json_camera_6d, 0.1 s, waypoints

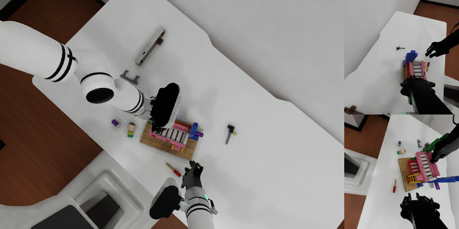R 57 167 717, -2 -30 95, 49 -83 -25, 24. L -10 24 701, 38 25 89, -34 93 -12, 7. Camera 843, 0 -13 -99
{"right": {"position": [0.057, 0.167, 0.717], "rotation": [-0.870, -0.466, -0.163, 0.493, -0.832, -0.253], "gripper": 0.024}, "left": {"position": [-0.010, 0.024, 0.701], "rotation": [0.863, 0.253, -0.436, -0.336, 0.934, -0.124], "gripper": 0.007}}

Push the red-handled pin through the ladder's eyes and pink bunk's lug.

{"right": {"position": [0.047, 0.179, 0.726], "rotation": [-0.834, -0.534, -0.140, 0.550, -0.825, -0.130], "gripper": 0.024}, "left": {"position": [-0.011, 0.024, 0.701], "rotation": [0.866, 0.250, -0.433, -0.329, 0.937, -0.115], "gripper": 0.000}}
